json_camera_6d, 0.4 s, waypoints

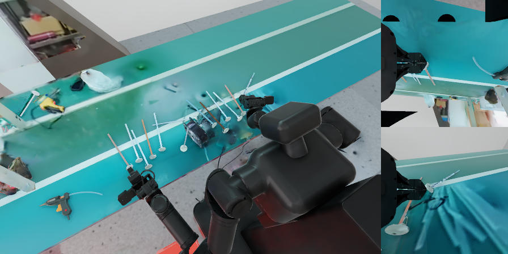R 342 -192 1319, -9 -29 95, 8 95 29, 0. L -323 236 1059, -47 -14 87, -43 -83 -37, 0. Camera 1057, 0 -52 -85
{"right": {"position": [0.342, -0.192, 1.319], "rotation": [0.992, -0.103, 0.066, 0.079, 0.952, 0.294], "gripper": 0.000}, "left": {"position": [-0.323, 0.236, 1.059], "rotation": [-0.769, 0.547, -0.332, -0.429, -0.825, -0.367], "gripper": 0.000}}

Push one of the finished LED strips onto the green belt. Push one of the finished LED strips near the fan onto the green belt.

{"right": {"position": [0.352, -0.206, 1.336], "rotation": [0.993, -0.103, 0.065, 0.080, 0.952, 0.295], "gripper": 0.000}, "left": {"position": [-0.339, 0.223, 1.075], "rotation": [-0.771, 0.544, -0.332, -0.426, -0.827, -0.366], "gripper": 0.000}}
